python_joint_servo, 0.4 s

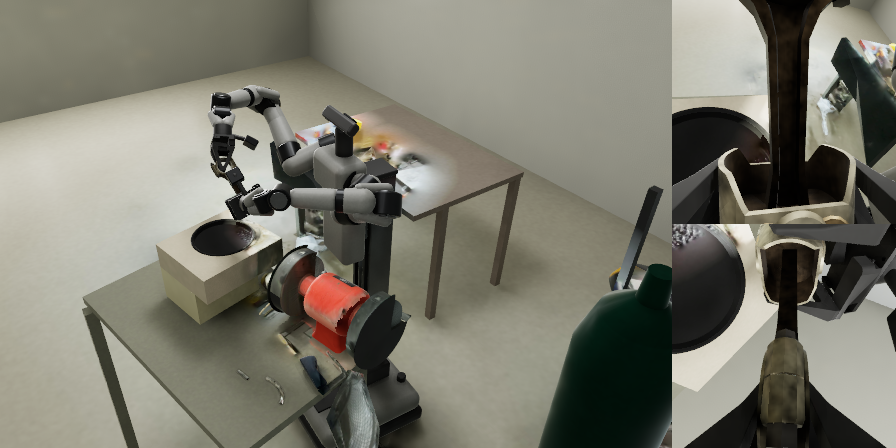R joints 19 124 80 -117 45 -36 -52, 437 -36 440, 33 67 -66, 5 69 72, 21. L joints 17 121 63 -128 116 26 -61, 409 42 361, -12 -90 -41, -96 1 26, 67. Torso joints 687. Base. Camera 910 1511 1316, -40 -72 -56, -87 49 0
right.servo_j([0.330, 2.169, 1.403, -2.048, 0.793, -0.632, -0.905])
right.gripper.move(0.021)
left.servo_j([0.289, 2.119, 1.098, -2.233, 2.022, 0.454, -1.073])
left.gripper.move(0.067)
torso.move(0.687)
base.move(0.000, 0.000, 0.000)

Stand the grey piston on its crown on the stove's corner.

right.servo_j([0.209, 2.320, 1.401, -1.925, 0.806, -0.719, -1.077])
right.gripper.move(0.000)
left.servo_j([0.437, 2.066, 1.119, -2.305, 2.088, 0.156, -0.978])
left.gripper.move(0.026)
base.move(0.000, 0.000, 0.001)
